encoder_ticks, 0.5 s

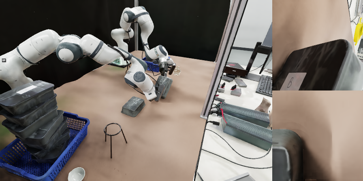R joints 35 62 5 -71 58 151 -6, 621 39 16, 8 66 -75, -11 -74 -66, 0. L joints -35 38 17 -111 -119 124 43, 630 165 102, 35 -85 -39, 33 -28 90, 88. Camera 948 -853 630, -42 75 -51, 87 49 0
2444,2759,2106,1244,2711,3762,1984,0,1653,2483,2237,780,697,3460,2533,88

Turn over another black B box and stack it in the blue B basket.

2436,2743,2117,1226,2733,3770,1958,0,1722,2631,2268,976,924,3252,2590,88
